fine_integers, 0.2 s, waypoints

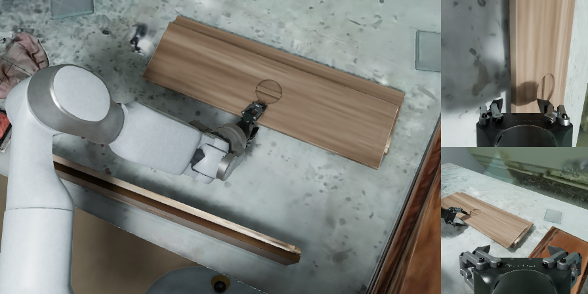R 295 -458 339, 75 31 -58, 38 -93 -1, 102. L 554 -38 49, 62 -35 -71, 70 -17 70, 65. Camera 135 2 1151, 28 4 -96, 15 -99 0
29538,-45833,33862,-25944,-5022,-13262,10180,55397,-3819,4920,19428,13991,4160,6481

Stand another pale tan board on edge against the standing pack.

29538,-45833,33862,-25944,-5022,-13262,10180,56625,-4144,4886,19086,13663,4525,6040
